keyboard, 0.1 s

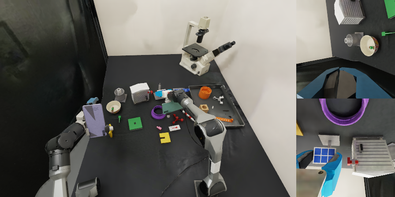R 94 756 713, -17 70 70, -97 -1 -23, 64. L -261 590 444, 17 47 87, -8 88 -47, 48. Camera 858, -1 75 66, 100 1 0

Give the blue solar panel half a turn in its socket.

R> x11
